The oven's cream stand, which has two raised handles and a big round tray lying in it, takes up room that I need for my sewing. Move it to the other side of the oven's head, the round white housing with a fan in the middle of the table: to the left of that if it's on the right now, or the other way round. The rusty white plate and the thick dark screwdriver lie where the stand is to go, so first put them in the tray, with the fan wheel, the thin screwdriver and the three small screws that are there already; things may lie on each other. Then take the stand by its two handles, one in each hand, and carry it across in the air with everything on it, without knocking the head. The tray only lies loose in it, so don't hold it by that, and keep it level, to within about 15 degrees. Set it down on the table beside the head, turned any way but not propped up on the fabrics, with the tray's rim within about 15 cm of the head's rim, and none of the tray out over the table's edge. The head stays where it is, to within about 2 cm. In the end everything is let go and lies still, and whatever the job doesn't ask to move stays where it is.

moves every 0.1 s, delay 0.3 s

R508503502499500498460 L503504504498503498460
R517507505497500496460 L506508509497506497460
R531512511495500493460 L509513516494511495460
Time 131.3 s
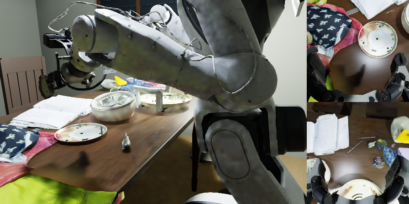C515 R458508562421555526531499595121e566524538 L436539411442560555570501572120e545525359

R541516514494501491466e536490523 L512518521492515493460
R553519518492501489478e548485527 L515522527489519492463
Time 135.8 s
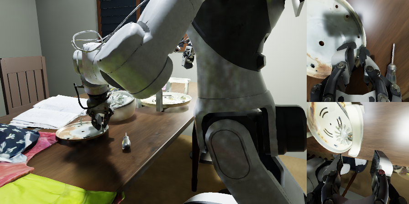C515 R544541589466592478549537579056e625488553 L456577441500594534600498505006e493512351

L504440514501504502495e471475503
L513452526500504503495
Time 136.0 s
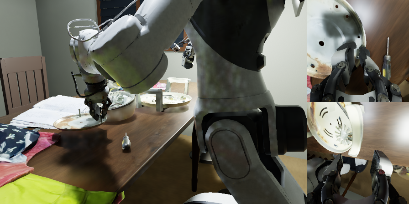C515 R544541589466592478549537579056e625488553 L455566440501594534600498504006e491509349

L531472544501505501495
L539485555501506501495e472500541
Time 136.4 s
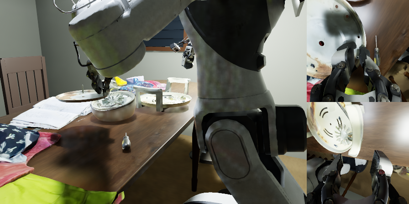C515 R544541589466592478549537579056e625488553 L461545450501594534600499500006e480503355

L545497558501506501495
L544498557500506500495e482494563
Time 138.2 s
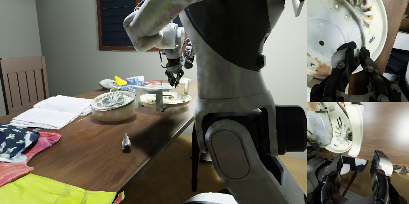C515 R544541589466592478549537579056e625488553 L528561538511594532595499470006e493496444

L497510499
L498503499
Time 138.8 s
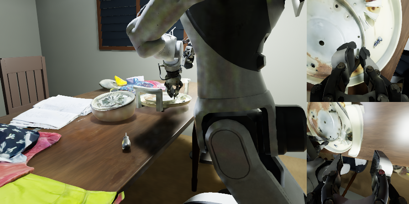C515 R544541589466592478549537579056e625488553 L528573536511594532595499469006e495500443

L499500500500500500519
hold
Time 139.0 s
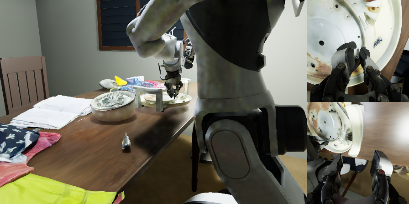C515 R544541589466592478549537579056e625488553 L528573536511594532595499469008e495500443

hold
hold
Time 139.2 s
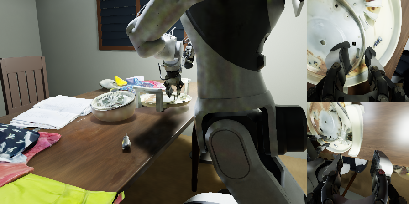C515 R544541589466592478549537579056e625488553 L528573536511594532595499469028e495500443

hold
L499490500
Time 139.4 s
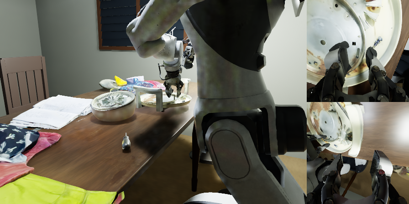C515 R544541589466592478549537579056e625488553 L528573536511594532595499469030e495500442

L499480500500499501500
L498464495499497501500
L496453488499496500500
L487452471499494500500
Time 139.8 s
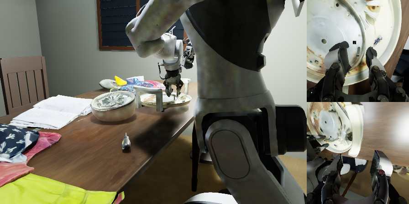C515 R544541589466592478549537579056e625488553 L527570536511594531595499469030e494500442

L481457454499493501500
L476471442499493501525
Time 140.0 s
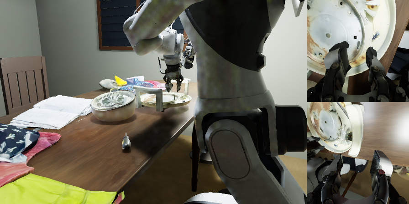C515 R544541589466592478549537579056e625488553 L527563534509595530596499472030e491498441

L476482437499493500525e456487454
L474493433498493500515e459485449
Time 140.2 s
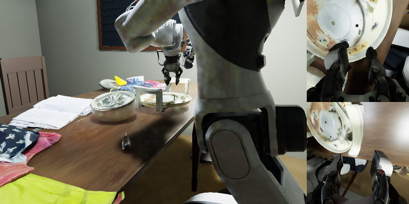C515 R544541589466592478549537579056e625488553 L523554527507595529597499477030e484496437

L472498433498494502500
L474503432497494501500
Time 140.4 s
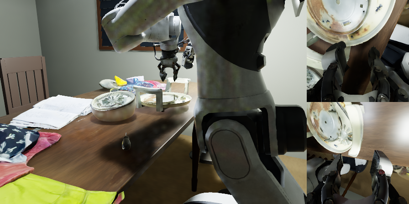C515 R544541589466592478549537579056e625488553 L519549514506596529599499483046e475495428

L474505432497494500500
L474508431498493500500e484485431
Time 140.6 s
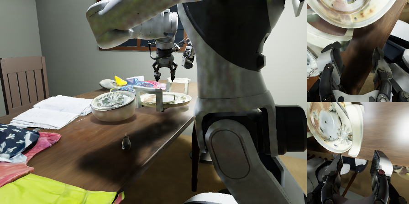C515 R544541589466592478549537579056e625488553 L513547501504596528599499489054e467492417

L475510432498493500500e490481428
L474512432497495500500
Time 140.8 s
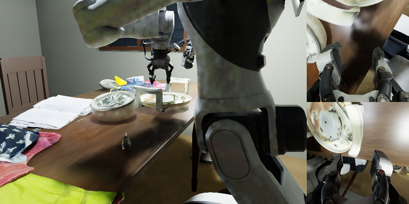C515 R544541589466592478549537579056e625488553 L506548484502597526600500494054e462490401

L475514432498495500500
L476517432498494500500
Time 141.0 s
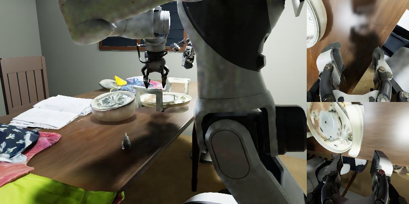C515 R544541589466592478549537579056e625488553 L500550470500597525600500500054e460488386

L477519432497494499500
L477521434497495499500
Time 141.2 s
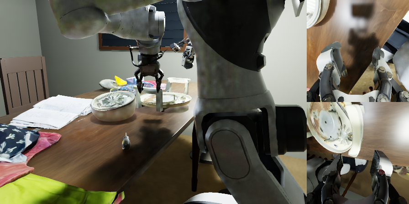C515 R544541589466592478549537579056e625488553 L496552460499597525600500502054e461485374

L477521436497495499500
L482518447497495499500
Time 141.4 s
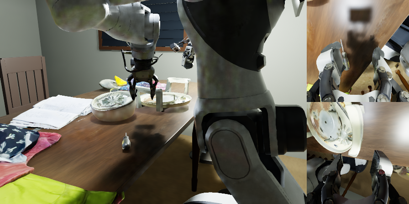C515 R544541589466592478549537579056e625488553 L491556447498597524600501506054e466481358

L485514457498496500500
L490510470
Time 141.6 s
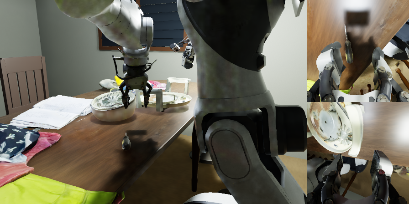C515 R544541589466592478549537579056e625488553 L486560434498597522600500509054e473476346

L493508478499497500500
L497504490
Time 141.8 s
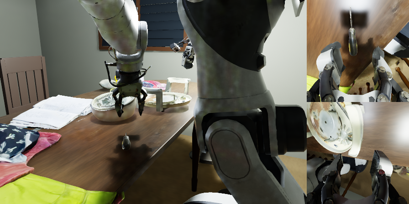C515 R544541589466592478549537579056e625488553 L482563424497598521599500511054e479471338

L500502496
hold
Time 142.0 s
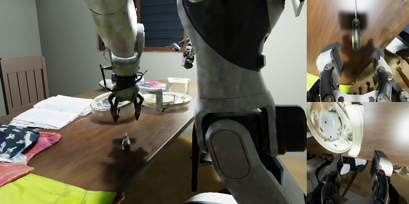C515 R544541589466592478549537579056e625488553 L480564419497598521599501513054e483468334

hold
L501508500501502499500
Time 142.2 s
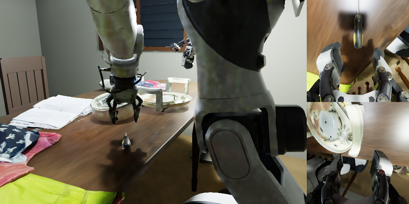C515 R544541589466592478549537579056e625488553 L480565417496598521599501514054e484468333

L501515502502503499500
L502526503504505500500
L503534504506507500500
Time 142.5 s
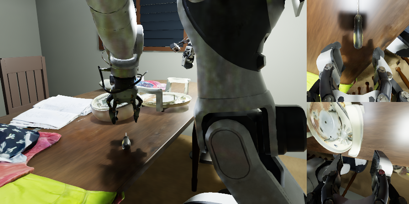C515 R544541589466592478549537579056e625488553 L480565417497598521599500513054e484468333

L505535501505506499500
L504531501505505499500
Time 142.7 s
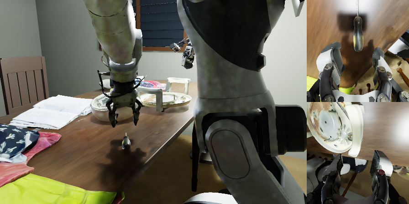C515 R544541589466592478549537579056e625488553 L479569418497597524599501510054e483469334

L503523501503504499500
L502517499502503499500
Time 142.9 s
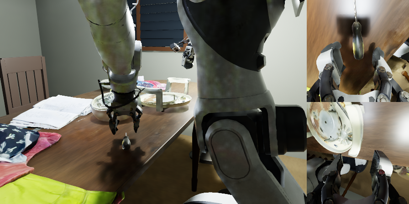C515 R544541589466592478549537579056e625488553 L480576419498596529600501505054e482471335

L502508501501502499460
L502503499500500499460
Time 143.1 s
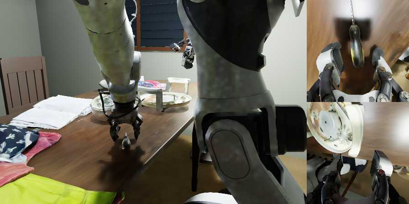C515 R544541589466592478549537579056e625488553 L480581420499595532600500502054e481473336

L501501500500500500460
L501501500500500500475
